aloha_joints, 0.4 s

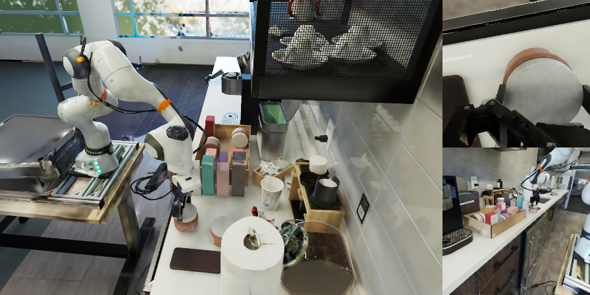R joints -41 23 5 -110 -3 134 -28, 503 -368 68, -1 0 -100, 13 99 -1, 84. Camera 729 -1108 862, -10 83 -55, 99 12 0
[-0.708, 0.407, 0.082, -1.922, -0.046, 2.337, -0.486, 0.96]

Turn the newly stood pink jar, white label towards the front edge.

[-0.795, 0.410, 0.173, -1.903, -0.082, 2.315, -1.066, 0.50]
